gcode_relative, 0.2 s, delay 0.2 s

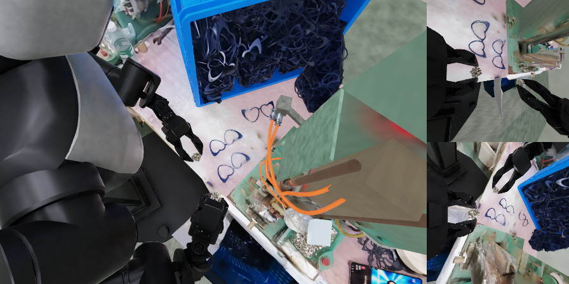R 178 -247 93, 48 39 -78, 63 -78 0, 33. L 192 -79 38, 11 -68 -72, -98 -17 1, 34. Camera 156 -266 858, 14 24 -96, 86 -51 0

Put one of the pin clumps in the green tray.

T1 G91 G1 X-2.5 Y-42.7 Z4.7 A-0.3 B0.7 C-8.4 S0.0
T2 G91 G1 X0.7 Y0.5 Z-6.4 A-0.1 B0.0 C-0.1 S0.0
